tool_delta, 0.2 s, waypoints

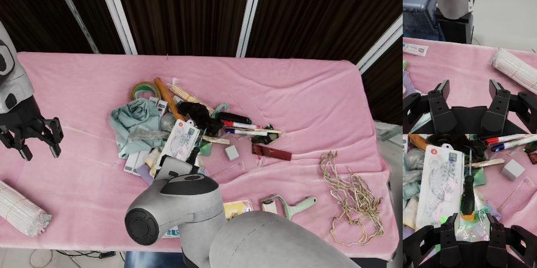R -38 761 164, 18 87 47, 93 0 -36, 41. L -390 625 188, 7 82 -56, -99 0 -12, 59. Camera 859, 1 93 36, 100 -1 0

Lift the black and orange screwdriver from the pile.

R494504505499490501501 L500500500500500499500
